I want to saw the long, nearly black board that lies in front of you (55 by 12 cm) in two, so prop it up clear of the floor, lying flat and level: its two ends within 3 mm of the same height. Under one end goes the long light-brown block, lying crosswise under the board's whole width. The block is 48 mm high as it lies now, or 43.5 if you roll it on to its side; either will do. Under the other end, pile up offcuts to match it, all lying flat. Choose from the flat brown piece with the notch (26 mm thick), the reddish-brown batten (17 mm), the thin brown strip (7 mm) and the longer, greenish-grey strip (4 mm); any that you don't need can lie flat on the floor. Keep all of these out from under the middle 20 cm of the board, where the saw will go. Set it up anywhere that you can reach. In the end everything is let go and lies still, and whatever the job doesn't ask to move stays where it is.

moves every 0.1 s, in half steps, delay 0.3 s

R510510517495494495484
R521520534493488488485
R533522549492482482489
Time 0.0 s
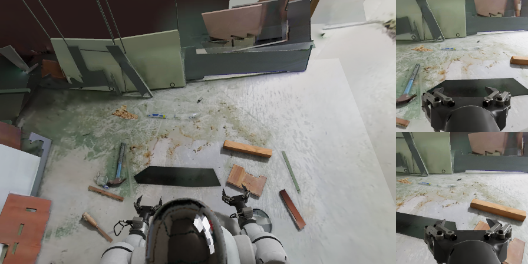C565 R539824324485555582599503516097e576752183 L437828317509559580599500489097e423747172

R537530552488480481500e577532580
R540528557489480479500e581526589
R538530554489478479500
R536532554488478481500
R538534554487478478500
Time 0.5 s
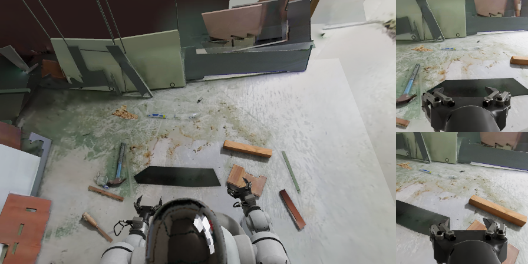C565 R546830333482564575595493529082e587758196 L437828317509559580599500489097e423747172

R539534552487478478500
R539532552489480479500
R541536553487480478500
R539536551486480480500e554476608
R541536551487480478500e556464610
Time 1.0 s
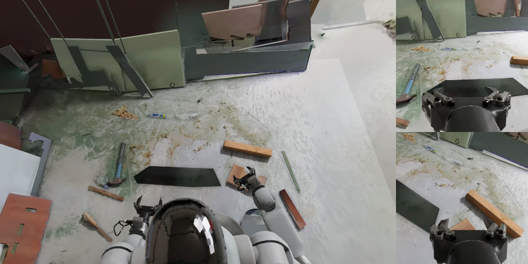C565 R557838348481576563584480550082e604761224 L437828317509559580599500489097e423747172

R542538547485478478500
R545540546485478478500e525470601
R547540546487480478500
R540540547486482480500
R540538549486482480500
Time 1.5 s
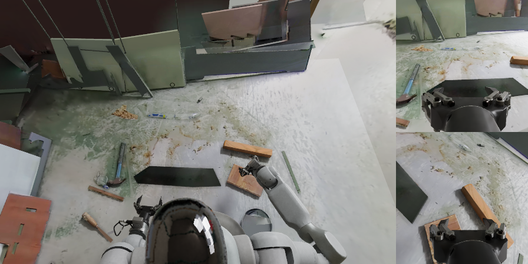C565 R566844361483584551570474566082e615755249 L437828317509559580599500489097e423747172

R538538548486480480500
R536540548484480480500
R536540548484480480500
R532538547486482480500
R521528525493490488500
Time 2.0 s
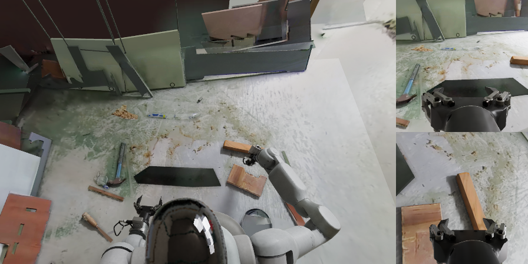C565 R577851374492592538551471581082e613752271 L437828317509559580599500489097e423747172

R514524520494492492500
R519524523490490489500
R515516530492490490500
R510516519494492492500
R509516513495494495500
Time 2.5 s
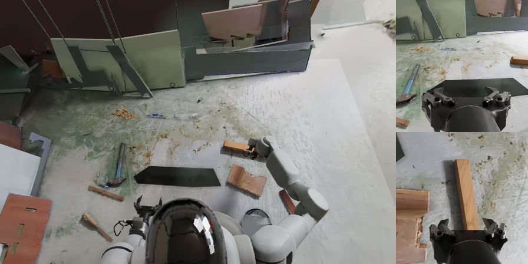C565 R586857385500596529535473590082e606751287 L437828317509559580599500489097e423747172

R507512512495494495500
R508510510495496495500
R506510510497496495500
R506510510497496495500
R504508509497496497500
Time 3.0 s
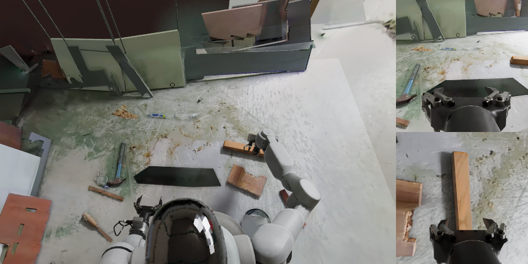C565 R589860389504597525529475592082e600750295 L437828317509559580599500489097e423747172

R502506509497496497500
R501506502
R498504500
hold
hold
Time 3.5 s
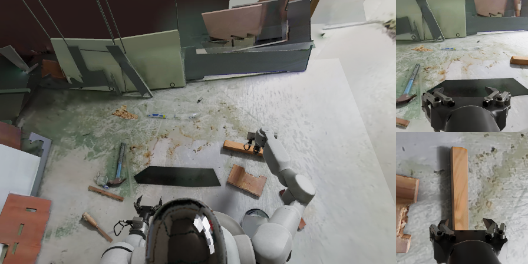C565 R591861392506597523525476594082e596750299 L437828317509559580599500489097e423747172

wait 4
R500526502
R500552502
R500560498
R501552496
R501542496
R500526498
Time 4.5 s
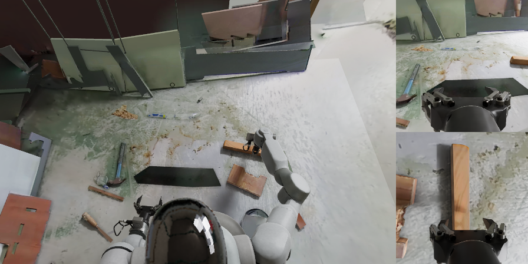C565 R590869393506597523524476594082e591752302 L437828317509559580599500489097e423747172

R500520500
R501518502
R500518500
R500516500
R500516502
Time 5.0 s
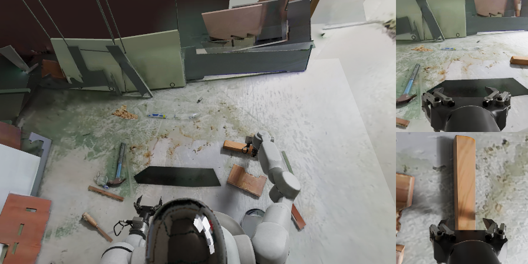C565 R590876392506597523524476594082e585754304 L437828317509559580599500489097e423747172

R500516502
R500514500
R502510500
R502506500502498500460
R501500502502498500460
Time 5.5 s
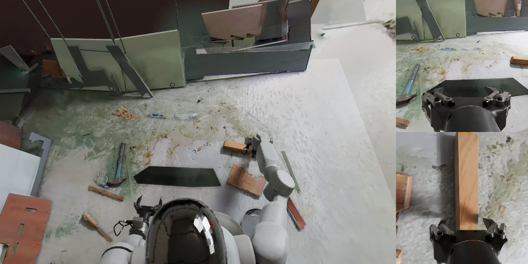C565 R590880392506597523524476594082e580755306 L437828317509559580599500489097e423747172

R502500499500500500460
R503500497500500500460
R503502497500500500460
R503502497500500500460
R503502497498500500460
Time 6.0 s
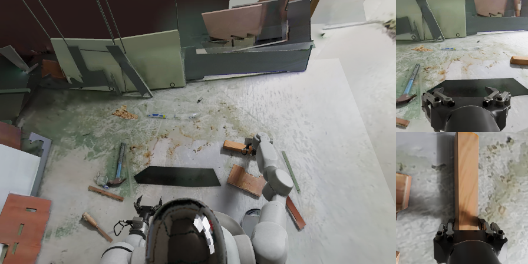C565 R590880393506597524523475594051e579755307 L437828317509559580599500489097e423747172

hold
hold
hold
hold
hold
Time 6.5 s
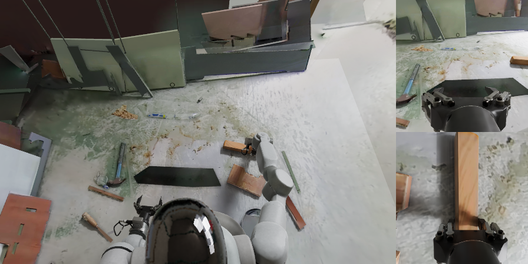C565 R590880393506597524523476594050e579755306 L437828317509559580599500489097e423747172

hold
R499474496
R498448493502500500490
R481436495509492504460 Le470496505
R462428505517484506460 Le463494508
R435440505522478509460
R428454501524474510460
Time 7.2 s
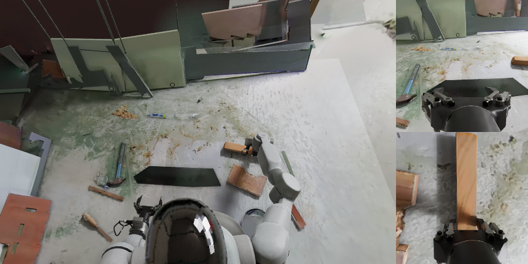C565 R591876389507597522523477594044e587755301 L437828317509559580599500490097e422747172

R423464494524474510460 L517506514492506498491
R423466496524474510490 L534512529485514494491e451538548
R423468496524472512490 L545506544481518491493e442552569
R422468498526472512490 L547510544479520495500
R425470494526474510490 L550508549481520493500
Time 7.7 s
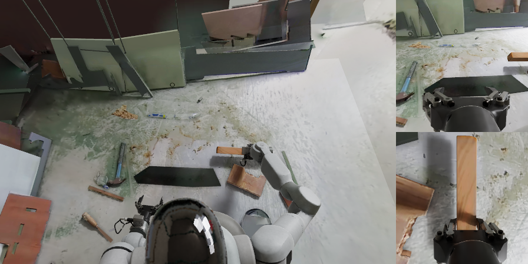C565 R577869385495592538507462592044e603755287 L440830318512563577599498486092e417750176

R424470492524474510490 L550512547479520493500
R422470492524474512490 L547516544479520495500e305484686
R424468492524474512490 L540522538478524499500e328462704
R424470490524474510490 L539526536476524498500
R422470492524474510490 L536526537476522498500
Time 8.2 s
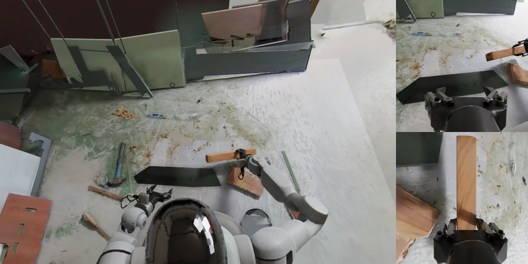C565 R561867382477582552489445582044e608755278 L454832329530574560595484472088e399761202

R420470489524474512490 L531528540478520499500e450450675
R420470489524476512490 L528530539477518501500
R420470489522476511490 L523530541475518500500
R416470488521474513490 L527528541476518498500e505432658
R420470491524474512490e485518494 L518532545477518501500
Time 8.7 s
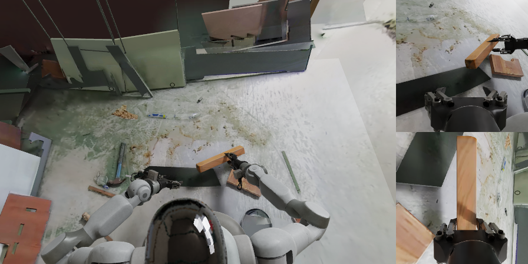C565 R543864379457568560474427564044e609756273 L471836340547582533585469456088e375750254

R427474489522476511490e482520496 L515532543477516501500
R449474500514486510490 L495526530485508503500
R455474506512490509490 L489524528489506504500e527456568
R454472503516486510490 L501524523485506501500e538456575
R449472500514486510490 L505518532489506502500
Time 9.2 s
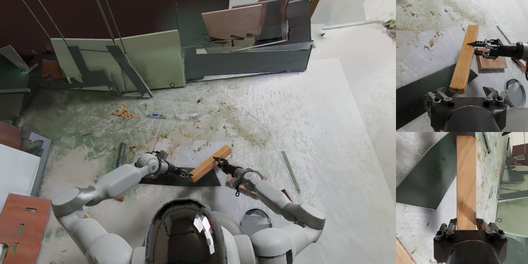C565 R527862375441555559468417546044e607759272 L483839348555583509574456450088e380738287

R462476505511490507490 L488520524491504504500
R466474506511492507490 L487520520491502502500e530474540
R470474507509494506490 L489516520493500502500
R471476508507494506490 L488516518495500503500
R473474510508494508490 L488512514495500503500e524478528
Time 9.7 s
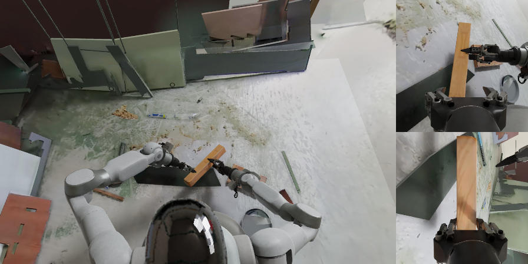C565 R519860373433547557467412534044e604761273 L488842353558581494568448448088e390730304

R473474510508494508490 L488512516495500503500e527472531
R473476508507494506490 L488512516495502503500
R473474508507494506490 L486514515495500503500
R479474511507498506490 L482512514
R485478513505500505490 L479508509e502484507
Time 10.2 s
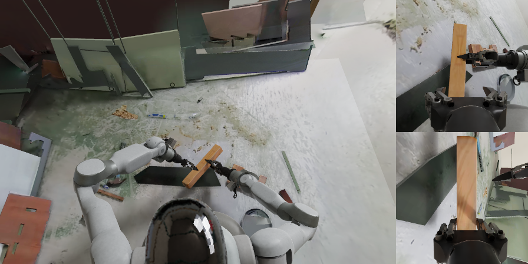C565 R515860372429545555466410529044e603762274 L491843355558581489566446448088e397726311

R487478511503500505490 L480508506e499484506
R487478509503500505490 L483508504
R487478509503500505490 L483508502
R487478511502500507490 L483506504
R491480510 L487504503
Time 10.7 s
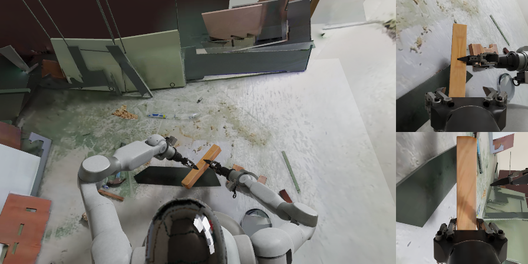C565 R514859372429543555466410527044e602762274 L491843356558581487565445448088e401724314

R496488509 L494502501
R497494503 L496502501
R498496501
R498496501
hold
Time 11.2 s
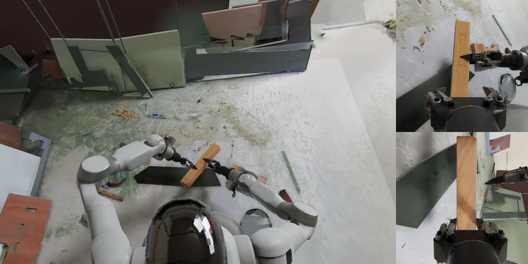C565 R513857373428541555468409526044e602762274 L489844356557581488567446449088e400724313

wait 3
L506520501511502507500
L512542501521506513500
L525546490514506510500
L528538488507504504500e535500519
L517532496505502503500e534492521
L502522500503502505500
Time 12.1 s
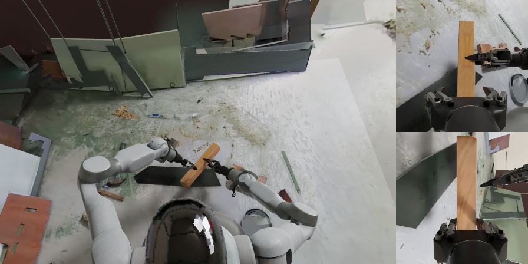C565 R512857374427541555469409526044e602762274 L490850358552585495569455443088e401725314

L504516501
L508516500
L509518496e524496512
L509516498e525492514
L503514503
